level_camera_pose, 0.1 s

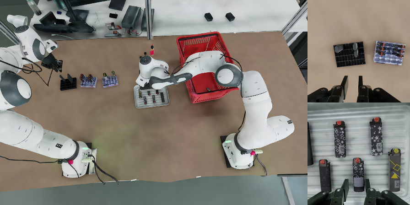R -52 1146 624, 0 100 -1, -99 0 -13, 35. L -661 953 667, 0 100 0, 100 0 7, 22. Camera 1166, -1 91 41, 100 1 0
R487787406500600499401500487035 L335738417500600500600500507022

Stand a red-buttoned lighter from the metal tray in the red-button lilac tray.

R486787406500600500401500488032
